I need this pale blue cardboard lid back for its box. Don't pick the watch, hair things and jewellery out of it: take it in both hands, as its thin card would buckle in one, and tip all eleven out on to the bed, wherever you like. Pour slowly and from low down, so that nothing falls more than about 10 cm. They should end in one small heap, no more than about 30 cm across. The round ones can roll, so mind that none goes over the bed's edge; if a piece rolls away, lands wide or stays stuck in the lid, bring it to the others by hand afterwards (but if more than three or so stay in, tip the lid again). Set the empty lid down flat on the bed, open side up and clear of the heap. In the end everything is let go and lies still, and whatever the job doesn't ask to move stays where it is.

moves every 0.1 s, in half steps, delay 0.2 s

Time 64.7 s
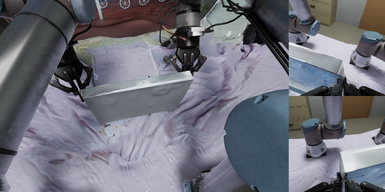C566 R539618313506566425400501493005 L451611293531569434415489449003

R494518546555500511495 L492526533555500511497
R492522545547500510495 L492528533545500510497
R492524545539500507495 L490530535537500508497
R491526543534500506495 L490530535533500508497
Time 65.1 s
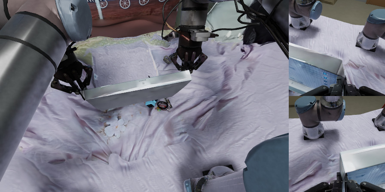C566 R538620318502583444400498494005 L451614296526585454415498448004

R494522537528500505495 L491526529525500506497
R492522537526500504495 L491526527525500506497
R492524537526500504495 L491526529523500506497
R491526539525500506495 L491528529523500506497
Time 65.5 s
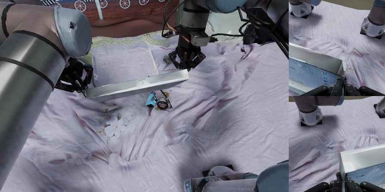C566 R537623324499590457400496493005 L450618301524591466415503448004

R491526541525500506495 L491530531525500506497
R493526539525500506495 L491528531523500506497
R493526541525500506495 L491530531525500508497
R493526541525500506495 L490530533525500508497
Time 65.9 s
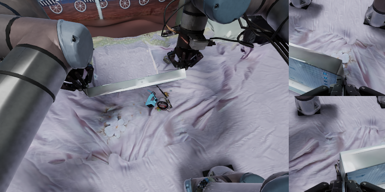C566 R536626328497594466400494493005 L449621305522595476415507448004

R491526541526500504495 L490530533525500508497
R491526543526500504495 L490530533525498508497
R491526541526500504495 L490530533523498506497
R491526539526500504494 L490530533523498506497
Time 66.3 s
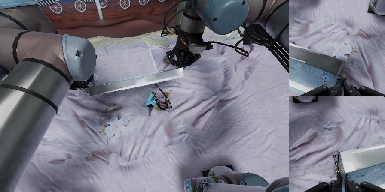C566 R535629333494597476401492492005 L448625309519597486415510449004

R491524539525498506495 L491528531523500506497
R492524537523498506495 L491528529521500506497
R492522535521498506495 L491526527521500506497
R495520532521500506494 L492524525519500505497
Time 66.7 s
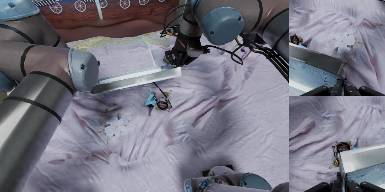C566 R533633338492599486401491491005 L447628313517598496415513450004

R495518530520500503495 L494522523517500505497
R496514524516500503494 L495518519515500505497
R496512522514500502495 L495516517513500504497
R497512520514500502495 L495514515511500504497
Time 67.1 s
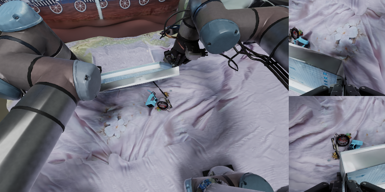C566 R533635341490599493401490490005 L446631316515599503414515451003

R497510520512500502495 L496514513511500504497
R497510518512500502495 L496512513510498504497
R497508518512500502495 L496512511510498504497
R497508516510500502495 L496512510508498503497
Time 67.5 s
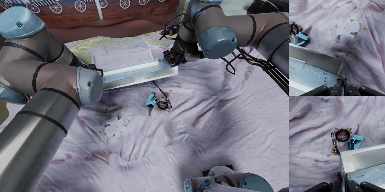C566 R532637344489599500401489489005 L446633319514599509414517452003

R498508514510500502495 L496510510508500503497
R498506512508500501495 L497510508508500503497
R498506510508500501495 L497508506506500503497
R498504510506500501495 L497508506506500503497
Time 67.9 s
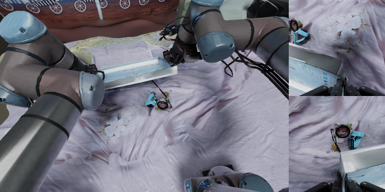C566 R532638346488599504401489489005 L445634321513598513414517452003

R499504508506500503495 L497506506
R499504508506500503495 L497506504506500501497
R499504508 L497506504
R499504508506500501495 L497506504
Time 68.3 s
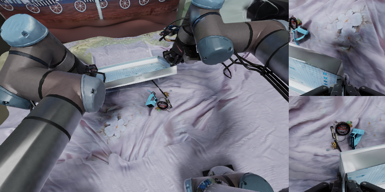C566 R531639347488599506401488488005 L445635322512598516414518452003

R499502508 L497506504504500503497
R499504508506500501495 L497506504
R499504508 L497508504504500503497
R499504508506500501495 L497508504
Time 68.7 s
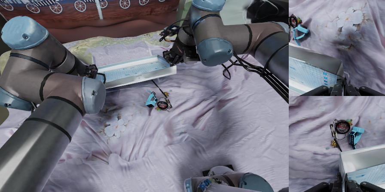C566 R531639348487599508401488488005 L445635322512598517414519453003

R499504508 L497508504504500503497
R499504508 L497508504504500503497
R499502506 L498506502
R499502504 L498506502
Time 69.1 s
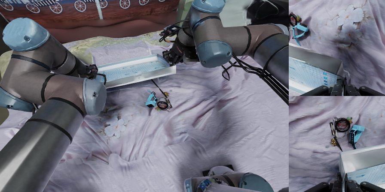C566 R531640349486599510402488488005 L445636323511598519414519453003

L498504500
L498504498
L498504498
L498504498
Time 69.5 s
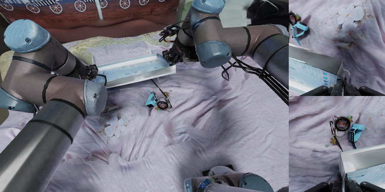C566 R531640350486599510402487487005 L445636324510597520414519453003

L498502498
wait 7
R498508510506500501495 L495508507504500501497
R495514519510500504495 L491514517508500503497
R491520529511502504495 L487520526511500504497
R488524534513502504495 L484524532511500504497
R485526538515502505495 L484526536513500506497
R485526540515502505495 L484526536513500506497
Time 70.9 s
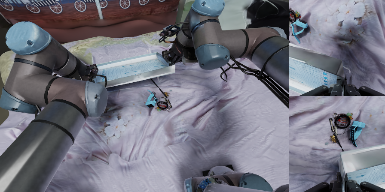C566 R530641351485598513402487487005 L444638325510597523413520454003

R485526540515500505495 L481526537513500506497
R486524534513500504495 L484524532511500506497
R486524534513500504495 L484524532511500506497
R486524536513500504495 L484524532511500506497
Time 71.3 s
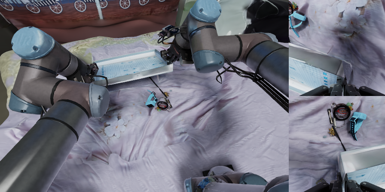C566 R529645356483597519402486487005 L443640330508596529413520455003

R486526536513500504495 L484524534513500506497
R485526538513502504495 L482526535513500506497
R485526540513502506495 L481526537513500506497
R485528540515502507495 L481526537513500506497
